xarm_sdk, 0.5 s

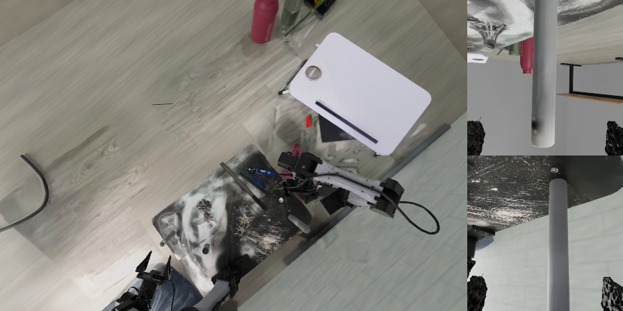R 140 -89 419, -58 43 -69, -59 -81 -1, 78. L 258 488 408, 60 -67 -45, 74 67 -1, 78. Camera 374 56 1330, 6 -4 -100, -56 -83 0
right.set_servo_cartesian([140.0, -88.8, 418.7, -179.4, 46.6, -35.9])
right.set_gripper_position(702)
left.set_servo_cartesian([258.2, 487.7, 407.7, -178.8, 63.3, 133.2])
left.set_gripper_position(709)

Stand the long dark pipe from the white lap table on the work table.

right.set_servo_cartesian([135.4, -96.5, 420.2, -183.5, 46.3, -38.7])
left.set_servo_cartesian([258.1, 487.8, 407.4, -178.7, 63.3, 133.3])
left.set_gripper_position(708)
